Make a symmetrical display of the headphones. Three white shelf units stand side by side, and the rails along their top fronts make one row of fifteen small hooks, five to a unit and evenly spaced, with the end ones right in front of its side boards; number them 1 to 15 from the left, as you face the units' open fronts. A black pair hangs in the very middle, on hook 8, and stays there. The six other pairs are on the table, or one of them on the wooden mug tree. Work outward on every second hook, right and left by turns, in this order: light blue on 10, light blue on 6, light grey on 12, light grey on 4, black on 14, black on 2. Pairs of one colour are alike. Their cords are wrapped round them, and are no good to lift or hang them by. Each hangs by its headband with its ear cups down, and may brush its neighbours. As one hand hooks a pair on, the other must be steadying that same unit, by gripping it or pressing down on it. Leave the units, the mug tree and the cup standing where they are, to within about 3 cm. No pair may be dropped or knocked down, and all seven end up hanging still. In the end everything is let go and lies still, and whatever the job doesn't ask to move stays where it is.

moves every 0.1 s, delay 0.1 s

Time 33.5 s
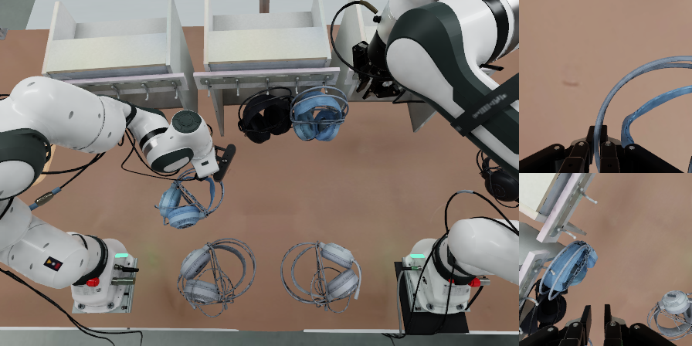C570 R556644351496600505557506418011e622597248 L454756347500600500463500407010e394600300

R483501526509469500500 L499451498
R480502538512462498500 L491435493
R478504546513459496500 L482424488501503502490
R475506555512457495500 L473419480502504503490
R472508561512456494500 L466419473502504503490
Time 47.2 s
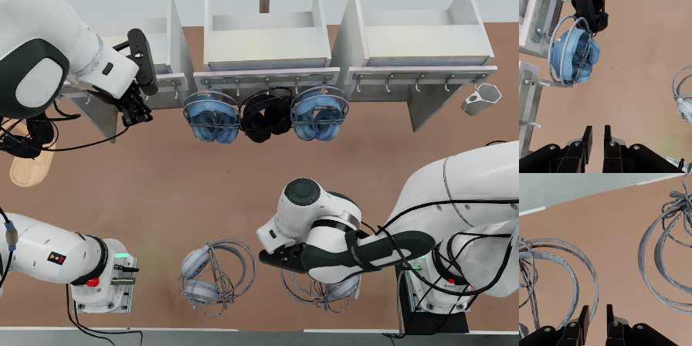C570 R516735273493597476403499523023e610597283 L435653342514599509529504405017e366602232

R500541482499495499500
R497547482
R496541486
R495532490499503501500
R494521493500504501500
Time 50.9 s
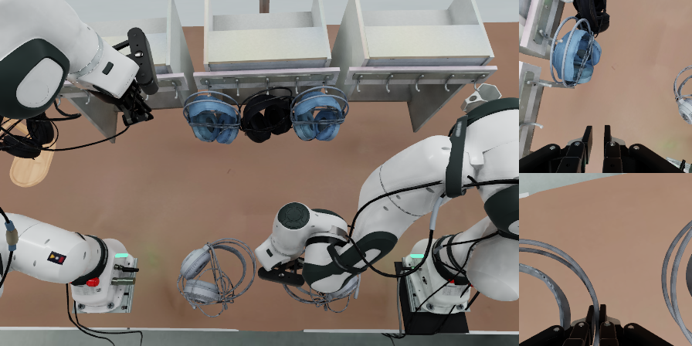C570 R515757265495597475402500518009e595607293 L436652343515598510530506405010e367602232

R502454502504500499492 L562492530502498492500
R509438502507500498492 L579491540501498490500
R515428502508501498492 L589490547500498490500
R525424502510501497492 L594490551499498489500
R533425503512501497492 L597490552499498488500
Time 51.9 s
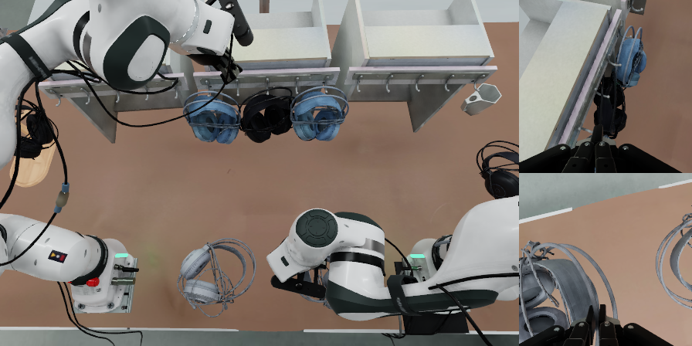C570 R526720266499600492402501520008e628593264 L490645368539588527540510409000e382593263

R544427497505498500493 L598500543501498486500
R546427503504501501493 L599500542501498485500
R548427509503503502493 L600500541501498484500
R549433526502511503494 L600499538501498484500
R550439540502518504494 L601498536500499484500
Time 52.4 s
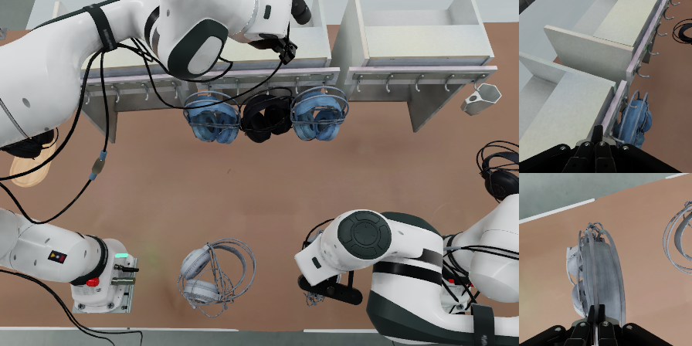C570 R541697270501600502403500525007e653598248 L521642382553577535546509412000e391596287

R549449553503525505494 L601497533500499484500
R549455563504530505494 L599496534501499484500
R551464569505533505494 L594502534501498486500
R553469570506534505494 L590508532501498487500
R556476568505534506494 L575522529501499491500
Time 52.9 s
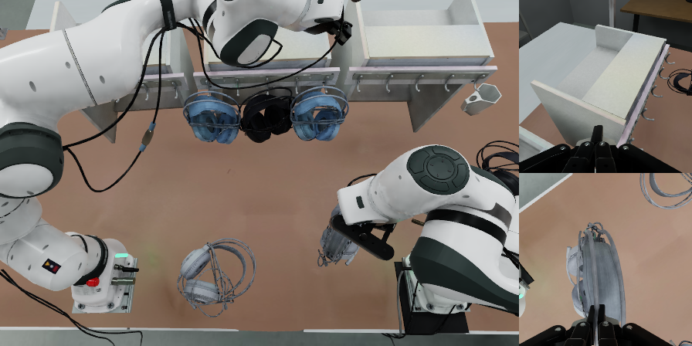C570 R557681293497600507418493557007e666607236 L552636391567564539549502413000e406608307

R558482566505533506494 L563534525501499494500
R560486565505533507494 L548544522501499497500
R561488564505534507494 L538548519
R559487565505535509494e486517471 L528545512
R558485566506536510494e480512476 L521541507
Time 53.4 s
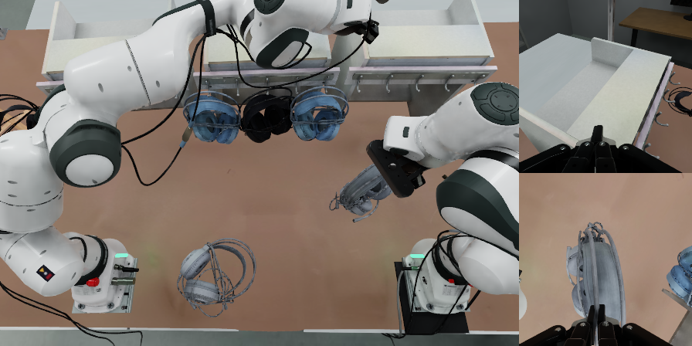C570 R578678321495599513453486587007e664613225 L568644399571558540549499413000e420623315

R555483566506536511494 L516535503
R552482566505535511494 L513530501
R534485564504527509494 L511528500
R517489564503520506494 L511528499
R498494556501511503494 L510529498
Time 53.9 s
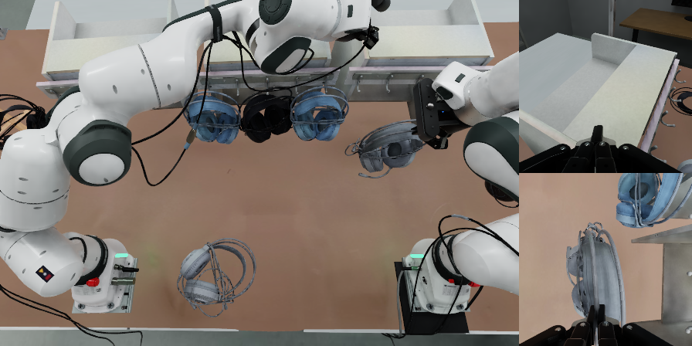C570 R598675346489597523497476597007e655613222 L570649401571557540550499413000e422626317

R486496550499505501494 L510530497
R484494539 L510531497
R485492531 L510531497
R490489520 L509532497
R494487513 L509532496
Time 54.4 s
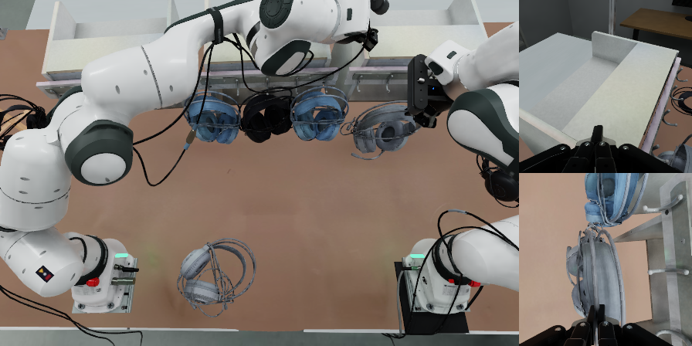C570 R596678360489597524505477597007e648603233 L570651401572557540550499413000e422627317

R497486508 L509533496
R498485506 L509534496
R499486505 L509531496
R499486505 L509529496
R499488504 L509526496
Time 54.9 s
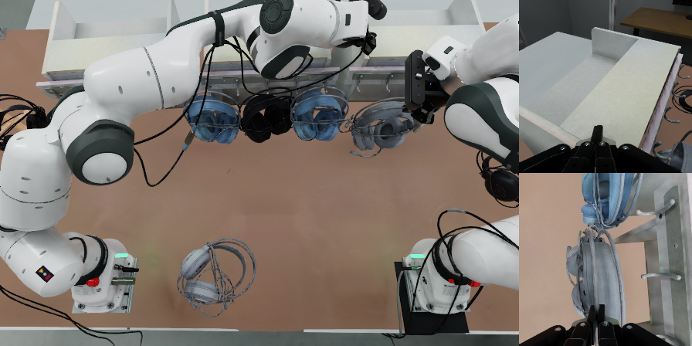C570 R595676362489597524505477597007e647602236 L570654401572557540550499413000e422627317

R500493502 L509525496
R500497499 L509524496
R500501498 L509524496
R500502499 L508521497
R500502499 L506515498
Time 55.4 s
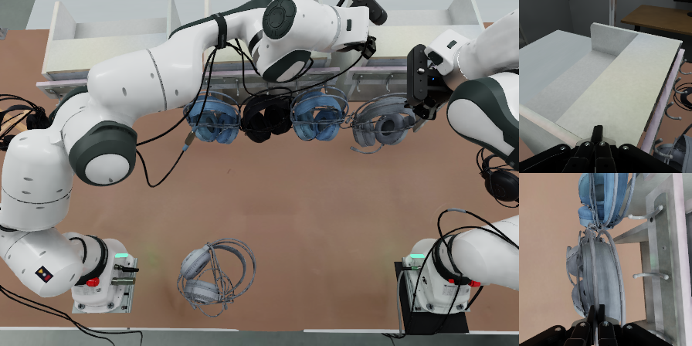C570 R595674363489596524505476597007e647602236 L571657400571557541550500413000e423628317

L503515499
L503515499
L502515499
L502515499
R498505510502500498494 L502516499
R497510519504500497494 L502517499
R496513527506500496494 L502519499
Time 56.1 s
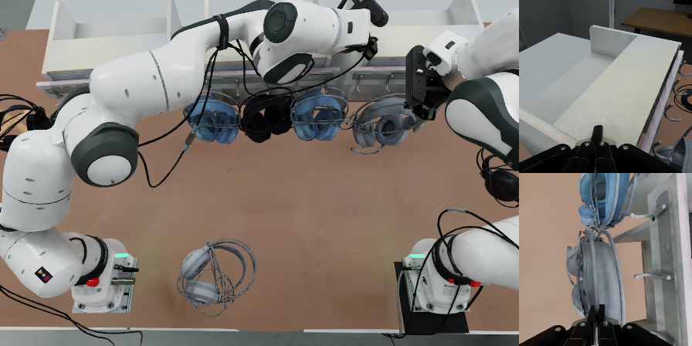C570 R595674363490597524504476597007e646601236 L572657400571556542550500413000e424628317

R494515530507500497494 L502520499
R495513525506501498494 L502520499
R495512520506501499494 L502521499498500502500
R495509516506501500494 L501522499498500503500
R496507514506501500494 L501523499498500503500
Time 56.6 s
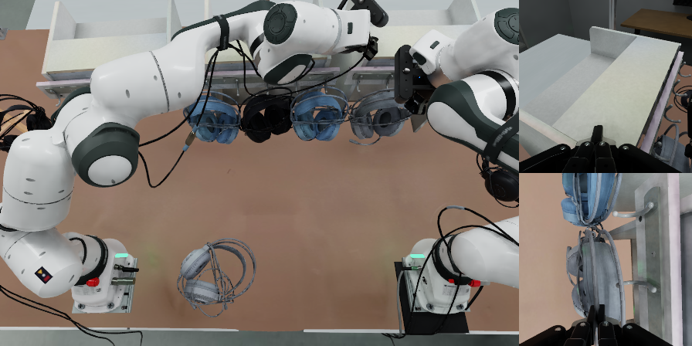C570 R593679371494595530502470596007e642598242 L572657400572556542550500413000e424628317

R497506510506501500494 L501523499498501503500
R498508507506501501494 L501523499498501503500
R499510505506501501494 L501523499498501503500
R500512503505501501494 L501523499498500503500
R500512502505502501494 L500523499498500503500
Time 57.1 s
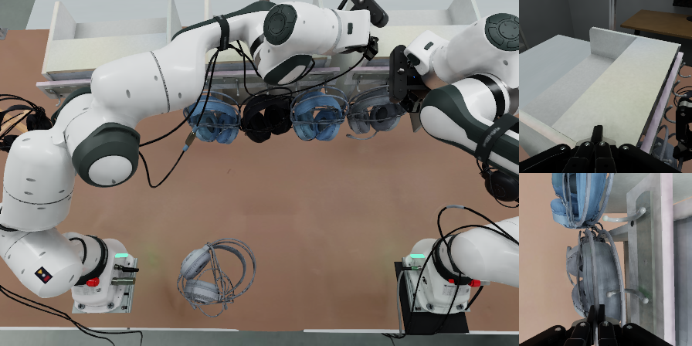C570 R592681374494594534501467594007e641597244 L572657400572555542550500413000e424628317

R501509501504502501494 L500523499498500503500
R501507501504502501494 L500523499497501503500
R501506500503501500494 L500523499497501504500
R502506500503501500494 L500523499497501504500
R502506500503501501494 L500523499497501504500
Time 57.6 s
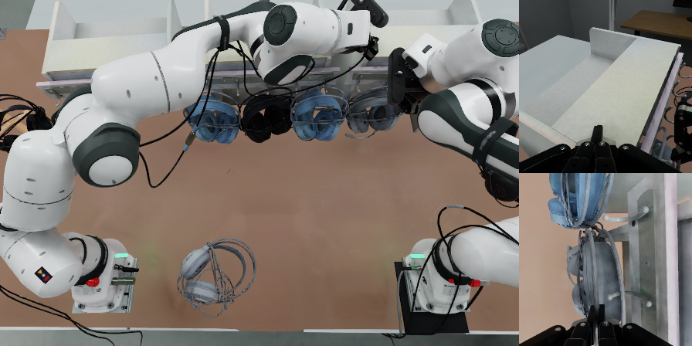C570 R592682375494594535501465594007e641597244 L572657400572555542550500414000e424629317

R501506500503502501494 L500523499497501504500
R501506500503502501494 L500523499497501504500
R502506500503502501494 L500523499497501504500
R502506500 L500523499497501504500
R502505500 L500523499497501504500
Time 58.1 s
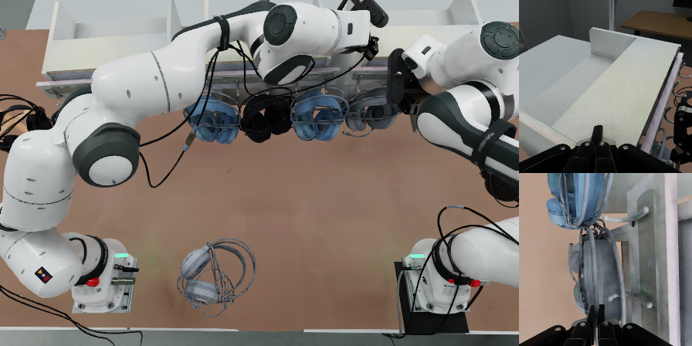C570 R591683375494593536502464593007e641597244 L572657400572555542550500414000e424629317

R502504500 L500523499497501504500
R502504499 L500523499497501504500
R502504499 L500523499497501504500
R502504499 L500523499497501504500
R502504499500501500514 L500523499497501504500
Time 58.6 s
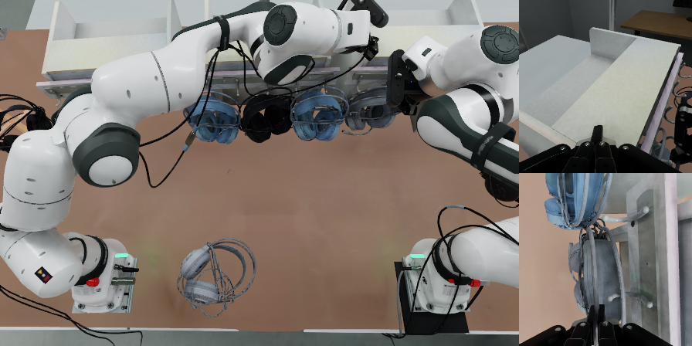C570 R591683375494593537502463593006e641598243 L572657400572555542550500414000e424629317

R502504499500501500512 L500523499497501504500
R502504499500501500512 L500523499497501504500
R502504499 L500523499497501504500
R501502498 L500523499497501504500
L500523499497501504500
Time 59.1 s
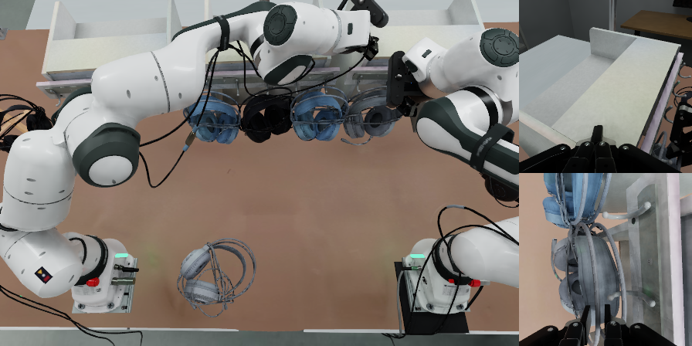C570 R592684375494592538503462593019e641598243 L572657400572555542550500414000e424629317

L500523499497501504500
L500523499497501504500
L500523499497501504500
L500523499497501504500
L500523499497501504500
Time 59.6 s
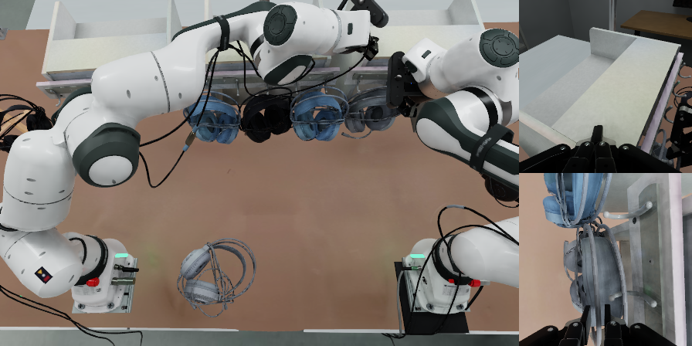C570 R592684375494592538503462593019e641598243 L572657400572555542550500414000e424629317

L500523499497501504500
L500523499497501504500
R501488495 L500523499497501504500
R502477490 L500523499497501504500
R501464486498501501500 L498515498497501504500
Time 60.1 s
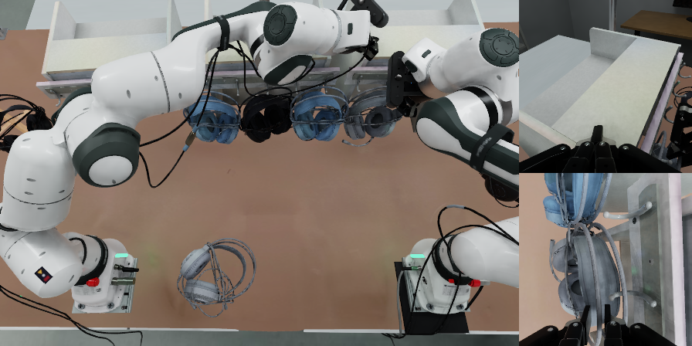C570 R592683375494593537503463593019e641598242 L572657400572555542550500414000e424628317

R501454482498502502500 L497506497497501504500
R497446479493505506500 L491486489498501505523
R492442478488508510500 L484467480498502506523
R487441479483510514500 L474474456500505510522
R483441482481511515500 L464485435502507514510
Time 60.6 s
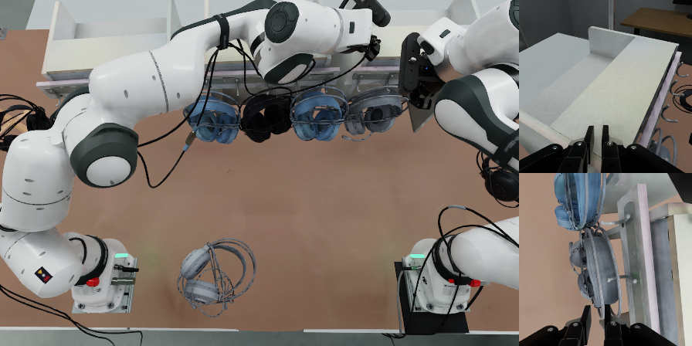C570 R593666369495595531510469595019e643600238 L572654398571557541550500413018e423626315

R482450486482510514500 L454505418503510518500
R481458491483509512500 L446520410504511521500
R483473497486506510500 L440528409504512522500
R484482500489504508500 L436531412505512522500
R487491503492501506500 L433532416506513523500
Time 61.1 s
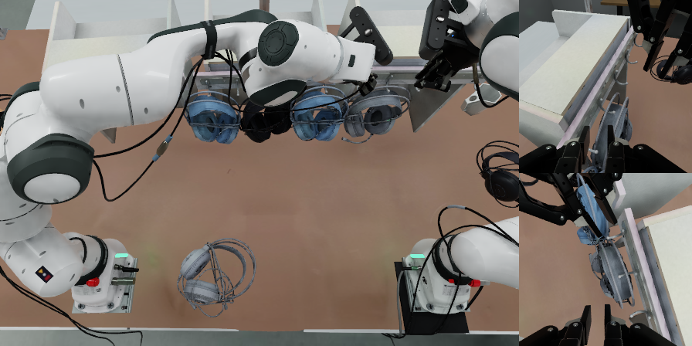C570 R590649362487598516526487596019e643599241 L564656370566567535539509408023e413610304

R488496503494500505500 L432533419506515524500
R490498502496499505500 L429536423506518525500
R490499501496499505500 L428537426505520526500
R491499500497499505500 L423541434504523528500
R491499500497498505500 L420544440504525530500
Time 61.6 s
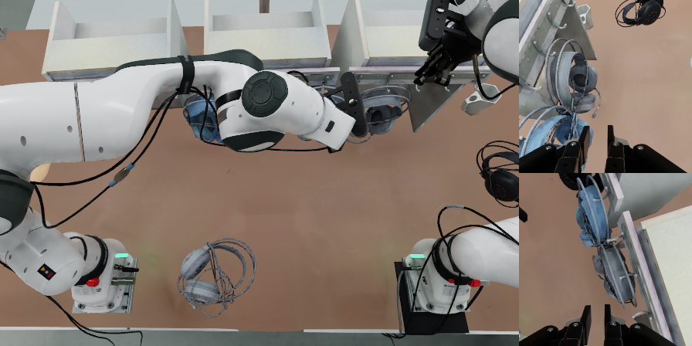C570 R589647363486598513528491596019e642597244 L547669340552582526514521403023e401599290

R493499501498498504500 L419546449503529530500
R495499501498498502500 L420547454501531530500
R496500501 L423550456498532528500
R497500500 L426553455497532526500
L433557451495532523500
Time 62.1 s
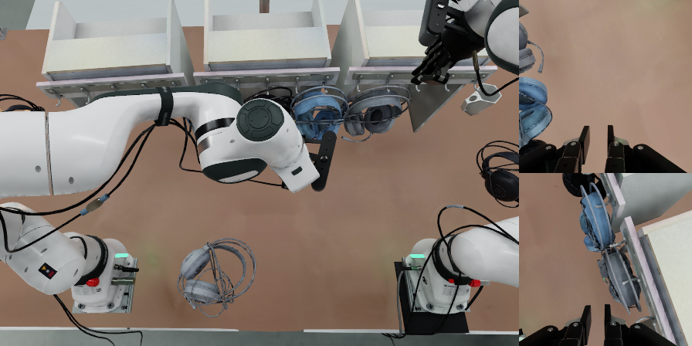C570 R587647363483598511529495596019e642597246 L523689321525596512472520406023e395595280

L438559447493531521500
L445561443492528519500
L451562441491526517500
L459564438490524515500
L465567438489523514500
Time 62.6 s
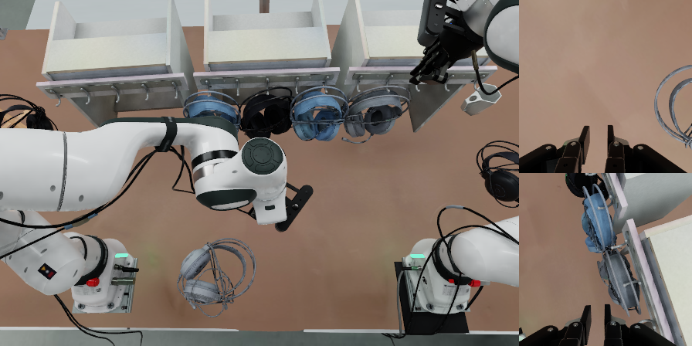C570 R587647363483598510527495596019e642596246 L503712303502600501439502421023e395595279

L471562444489521512500
L477556452490519509500
L484542466492515506500
L489529476494512504500
L493515487496509502500
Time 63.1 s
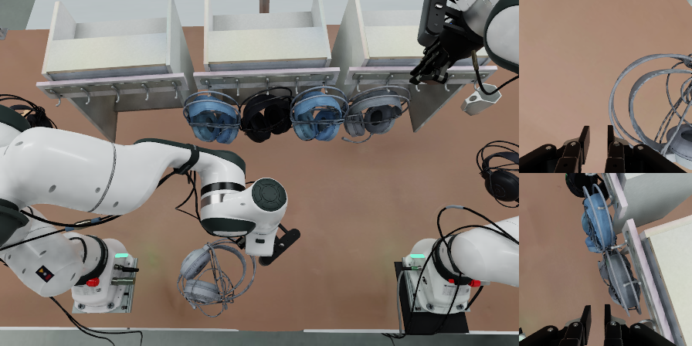C570 R587647363483598510527495596019e642596246 L494732286489599491426486434023e402598285

L496505493498507501500
L497499496499506500500
L498497497500505500500
L498497497499505500500
L498497497499505500500
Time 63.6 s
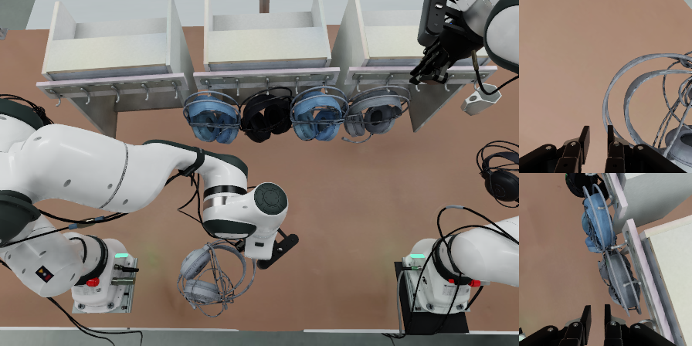C570 R587647363483598510527495596019e642597246 L493737283486598489424483437023e405600288

L498497497499504500500
L498497498
L498497500
L497497501
L497498502
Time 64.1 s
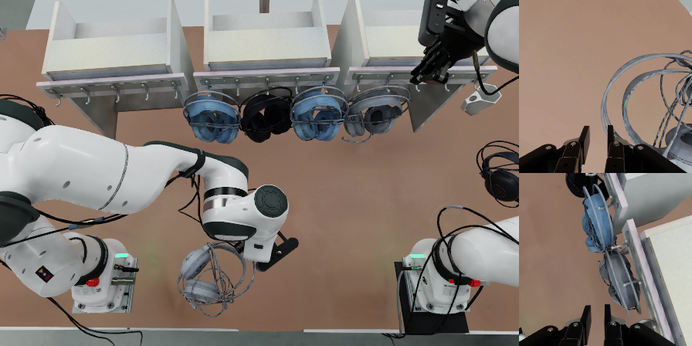C570 R587647363482598510527495596019e642597246 L493737282486598489421483441023e405600288

L497498502
L497498501
L498498499
L499498499
L499498498
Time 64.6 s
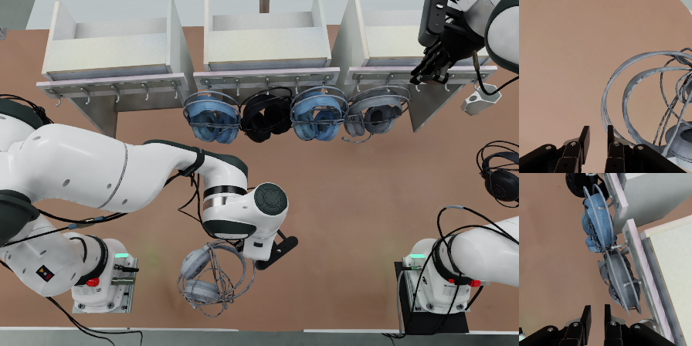C570 R587647363483598510527495596019e642597246 L493737283486598489421482441023e405600288

L499498499
hold
hold
hold
hold
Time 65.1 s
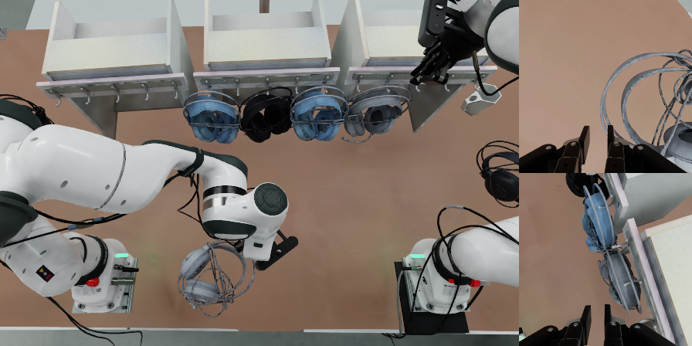C570 R587647363483598510527495596019e642597246 L493736283486598489422482440023e405600288

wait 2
L499517495
L499533491500501500500
L499544490
L501551490
L503548491
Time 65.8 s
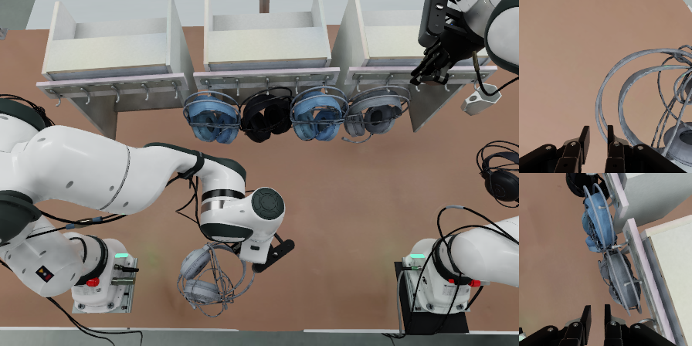C570 R587647363483598510527495596019e642597246 L490741281485598490421482442023e406601289

L505542493
L507533495
L507527496
L507524496
L507523496
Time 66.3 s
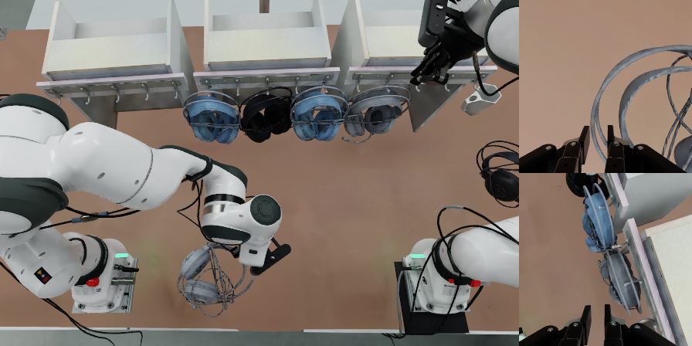C570 R587647363483598510527495596019e642597246 L489751280485598488421480442023e411605294

L507524496
L506525495
L506523496
L506520496
L506517496
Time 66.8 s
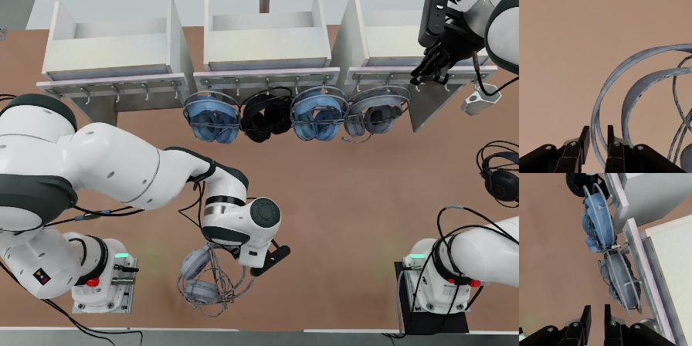C570 R587647363483598510527495596019e642597246 L489754280485598488421481442023e413606295

L507515497
L507514497
L506513496
L505509497500499499477
L504505499500500500477
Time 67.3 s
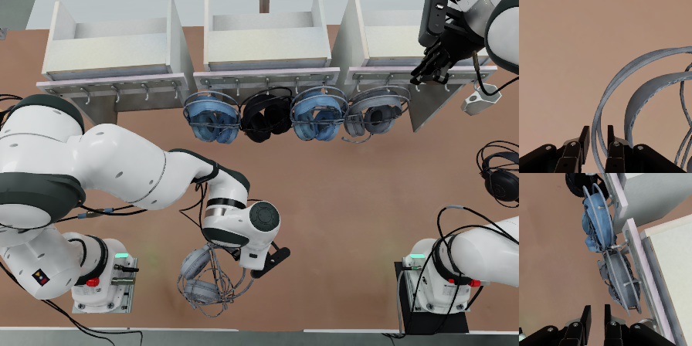C570 R587647363483598510527495596019e642597246 L489758279486598489421482441023e415608296

L504501501500500500478
L502498502501500500493
L502497501501500500493
L501497501501500500493
L501497501
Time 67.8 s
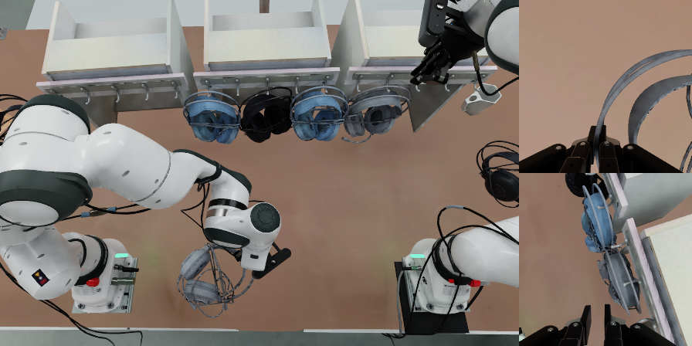C570 R587647363483598510527495596019e642597246 L490759278486598489421482442007e417609297

L500497501
L499497501
L498498501
L498498501
L498498501
L498498501
L498498501
L498498501
L498498501
L498498501
L499498501
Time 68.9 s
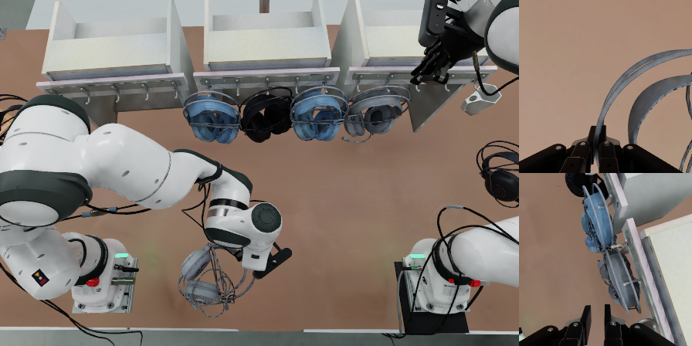C570 R587647363483598510527495596019e642597246 L491759279486598489421482441007e417609297

L499498500
L499498500
L499498500
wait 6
R490499502501501502482 L499493500
R480499504501501503482 L499486500
